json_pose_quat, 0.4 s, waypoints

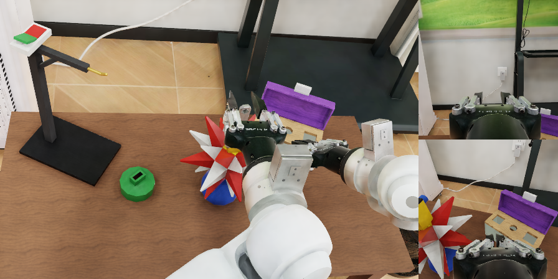R 511 -166 431, 75 21 -62, 27 -96 -1, 5. L 485 -8 600, 98 -2 -19, -2 -100 -2, 36. Camera 3 199 1130, 58 -21 -79, -13 -98 16
{"right": {"position": [0.511, -0.166, 0.431], "rotation": [0.062, -0.893, -0.121, -0.430], "gripper": 0.005}, "left": {"position": [0.485, -0.008, 0.600], "rotation": [0.002, 0.771, -0.014, 0.637], "gripper": 0.036}}

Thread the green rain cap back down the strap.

{"right": {"position": [0.556, -0.180, 0.431], "rotation": [0.018, -0.907, -0.029, -0.420], "gripper": 0.000}, "left": {"position": [0.479, 0.042, 0.601], "rotation": [0.066, 0.768, -0.085, 0.632]}}
